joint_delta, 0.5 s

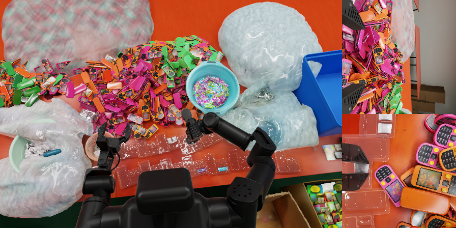R joints -48 -43 67 -91 -129 54 -68, 382 -171 27, 1 0 -100, 23 -97 0, 20. L joints 23 11 7 -135 10 31 -7, 477 227 214, 95 -14 -26, -15 -99 -1, 108. Camera 28 -31 1261, 40 -2 -92, -10 -99 -2

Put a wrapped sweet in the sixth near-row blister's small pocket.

R495443483415413482433480
